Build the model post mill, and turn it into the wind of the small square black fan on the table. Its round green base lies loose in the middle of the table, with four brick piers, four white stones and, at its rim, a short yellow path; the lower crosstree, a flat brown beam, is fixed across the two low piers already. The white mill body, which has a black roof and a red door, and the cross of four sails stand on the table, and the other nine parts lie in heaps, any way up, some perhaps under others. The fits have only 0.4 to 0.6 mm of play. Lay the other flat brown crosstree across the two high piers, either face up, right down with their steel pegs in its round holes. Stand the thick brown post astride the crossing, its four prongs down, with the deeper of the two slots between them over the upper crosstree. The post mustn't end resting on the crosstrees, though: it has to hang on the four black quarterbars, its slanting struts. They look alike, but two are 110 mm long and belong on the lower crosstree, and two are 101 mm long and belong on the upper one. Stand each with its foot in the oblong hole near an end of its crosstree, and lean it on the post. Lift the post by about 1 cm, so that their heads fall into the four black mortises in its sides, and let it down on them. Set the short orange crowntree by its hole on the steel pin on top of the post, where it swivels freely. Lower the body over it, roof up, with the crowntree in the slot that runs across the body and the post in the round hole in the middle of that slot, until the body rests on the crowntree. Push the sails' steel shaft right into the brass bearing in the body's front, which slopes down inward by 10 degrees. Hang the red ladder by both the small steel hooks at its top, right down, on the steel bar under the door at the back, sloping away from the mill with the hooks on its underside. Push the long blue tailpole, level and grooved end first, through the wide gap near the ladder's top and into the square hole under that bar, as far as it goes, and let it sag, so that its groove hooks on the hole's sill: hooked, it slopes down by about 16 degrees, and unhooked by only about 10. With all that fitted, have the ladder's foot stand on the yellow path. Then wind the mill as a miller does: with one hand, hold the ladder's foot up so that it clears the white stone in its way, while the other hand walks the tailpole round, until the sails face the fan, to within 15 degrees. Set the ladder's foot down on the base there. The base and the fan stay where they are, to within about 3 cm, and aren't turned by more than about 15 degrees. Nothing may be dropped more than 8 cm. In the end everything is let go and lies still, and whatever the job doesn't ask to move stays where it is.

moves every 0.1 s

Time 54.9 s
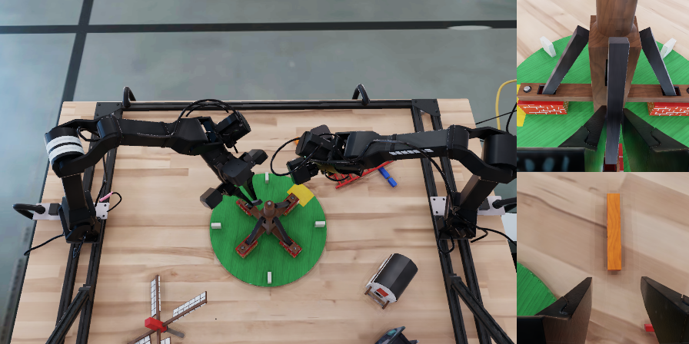C565 R538736369479587545591501542034 L500728335557560444431499428009

R499510506
R500503502
hold
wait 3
R498512506 L500499500501501501492
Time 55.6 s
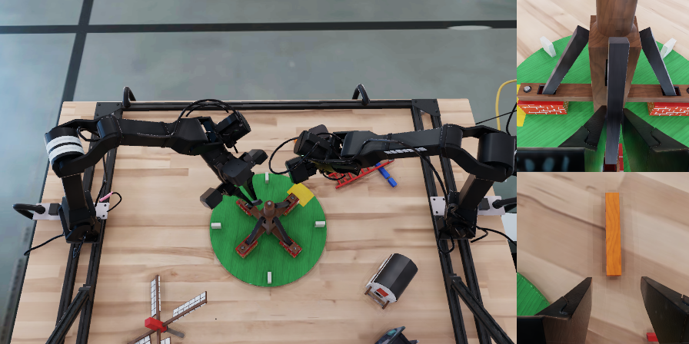C565 R537739371480587545591500541034 L500728335557560444431499428009

R495522512 L500499501
R495523512 L500501501
R495518510 L499503501
R496512506 L499503501
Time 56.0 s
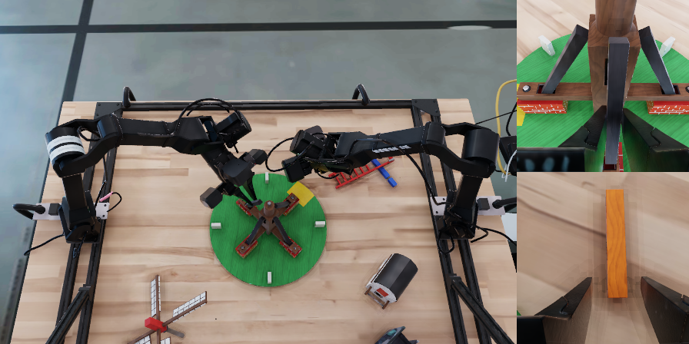C565 R536747375480587545591500540034 L500728335556561444430499429009

R498508504 L500503501501500501492
R499504502500500500466 L500503500
R500501501500500500466 L500502500
R500500500500500500478 L500502500
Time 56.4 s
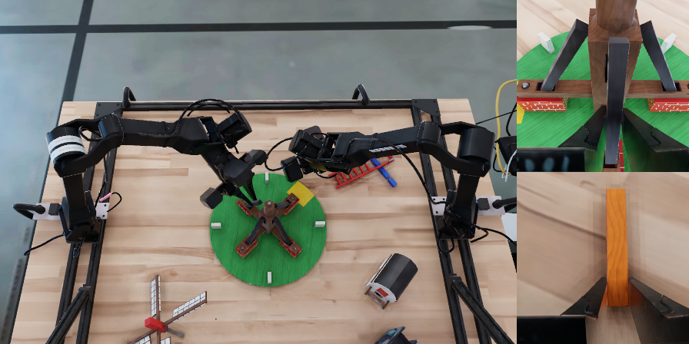C565 R535749375480587545591500540014 L499729336556562445430499429009

R500501500500500500487 L501502500
R500500500500500500487 L501503500501500501492
R500500500500500500487 L501503499
R500495500 L501503499502500501492
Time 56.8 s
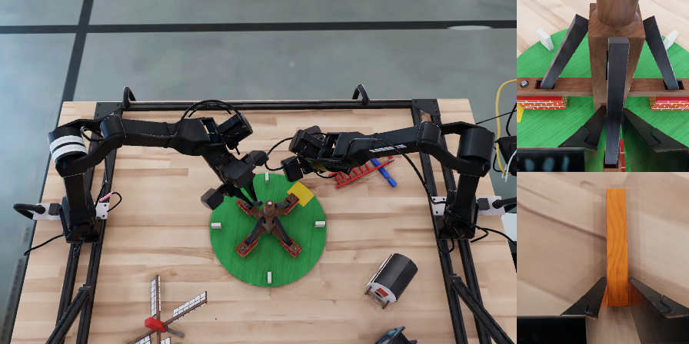C565 R535749375480587545591500540014 L500730335555563445430499429009

R500492500 L501504499502500502492
R499481500 L501504500503500503492
R499473500 L501503500503500503492
R499481501 L501502499
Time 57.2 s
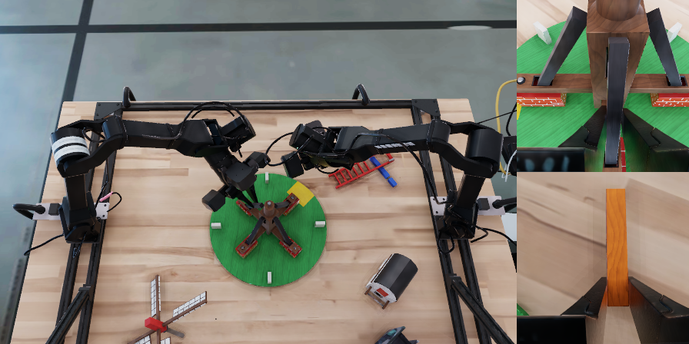C565 R535741375480587545591500540014 L500731335553567447430499429009

R499494500
hold
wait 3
R502489494501497501490 L500500501500500500516
R504478486502494503490 L500500500500500500516
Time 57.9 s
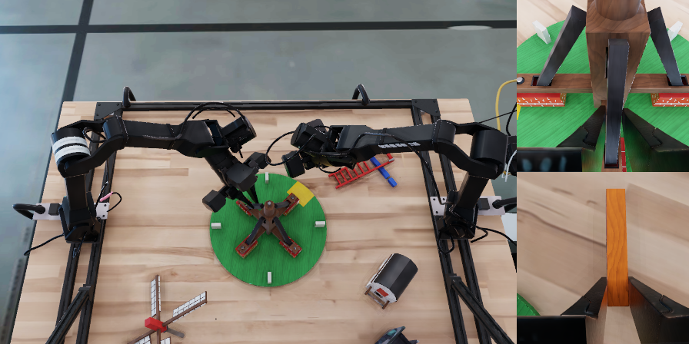C565 R536738374478587545591501542014 L500731335552567448430499429016

R508470467505487505490 L500500500500500500513
R513468452507481507490
R515467445507478507490
R514466447507478508490
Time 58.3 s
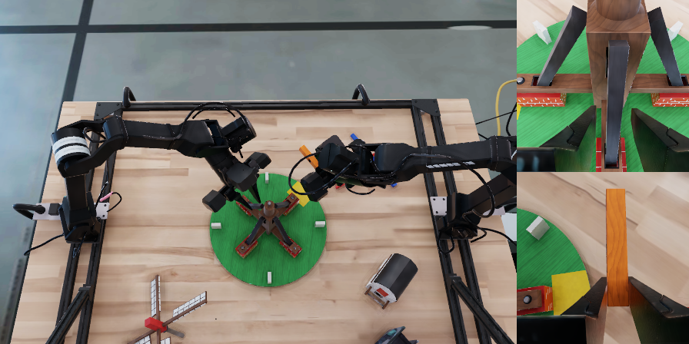C565 R540725355458580544576505565014 L500731335552567448430499429023

R514466447507478508490 L493492506
R515466446507479508490 L487483513500499499500
R515466446507479508490 L489474507498489497505
R515466445507478508490 L494471497497480494505
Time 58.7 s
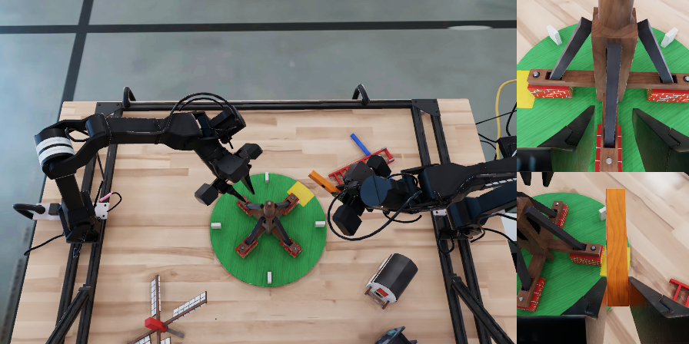C565 R546711334437570535553505585014 L496724338559565452437500423026

R515466446507478508490 L499472487495474494515
R515466446508479508490 L502474485495472493513
R511474460506485506490 L503476484496472493513
R507483474503490504490 L503476484495472493507
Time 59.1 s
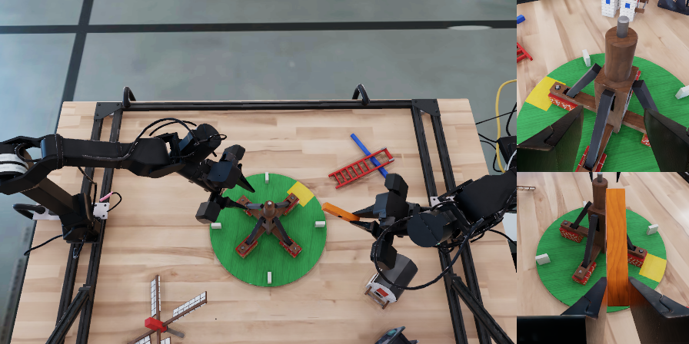C565 R551700316424561524530500595014 L497715333577558473466500406041

R503493490501496502490 L503476484496472493500
R501497497 L502476484496471492500
L507487490497481495500
L512499497498491497500
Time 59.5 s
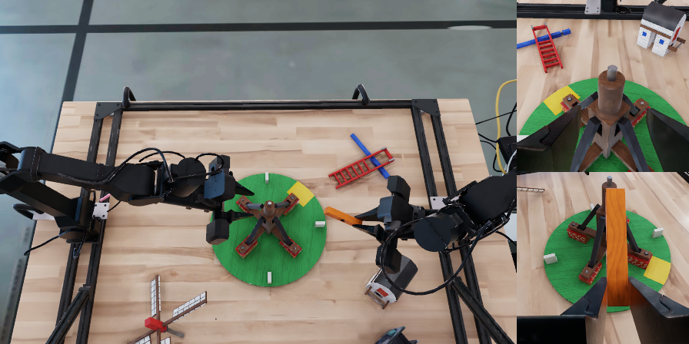C565 R552698313422559521527500596014 L500708327586550501502499400045

L509503500
L503502500
hold
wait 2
L510505500
